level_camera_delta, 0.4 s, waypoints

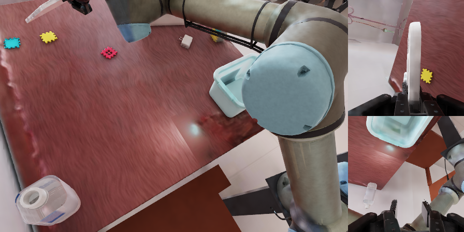R 383 284 444, -38 64 -67, 87 -1 -50, 42. L -259 450 613, -61 65 46, 54 76 -36, 13. Camera 686, 16 88 46, 98 -17 0

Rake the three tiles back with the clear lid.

R500500500500500500499 L387577508514500525487
